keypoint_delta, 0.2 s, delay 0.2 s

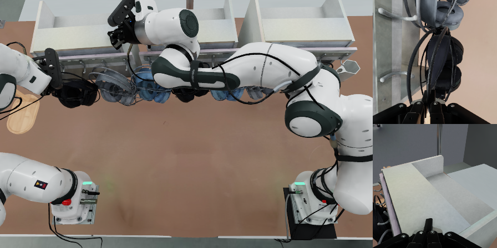R -273 621 576, -79 49 37, 43 0 90, 1. L -507 718 445, -8 94 34, 15 35 -92, 7. Camera 1048, -1 93 36, 100 1 0

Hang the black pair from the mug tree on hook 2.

R502525504506509501502509493 L499515511499496514501500500
